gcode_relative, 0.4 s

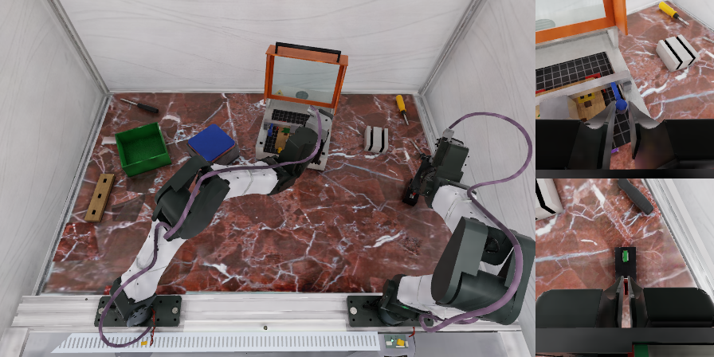R 323 -436 81, 63 -33 -70, -46 -89 1, 6. L 451 -154 109, 83 -50 -25, -52 -85 -1, 14. Camera -120 2 857, 51 -1 -86, 0 -100 1

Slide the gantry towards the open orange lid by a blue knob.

T1 G91 G1 X-1.9 Y0.9 Z-11.9 A1.0 B2.0 C0.0 S0.0
T2 G91 G1 X14.8 Y-3.4 Z-3.0 A0.5 B0.4 C-0.3 S7.1
